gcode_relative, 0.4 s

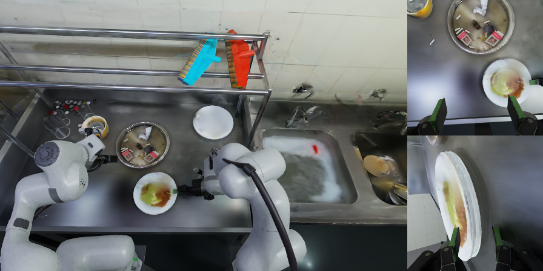R 345 69 6, 5 87 -49, 9 -49 -87, 50. L 345 352 372, 44 -4 -90, 0 -100 4, 87. Camera -106 -43 1212, 57 -2 -82, 0 -100 3

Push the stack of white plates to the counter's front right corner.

T1 G91 G1 X-0.5 Y9.1 Z-0.5
T2 G91 G1 X0.0 Y0.0 Z0.0 A0.0 B0.0 C0.0 S87.6
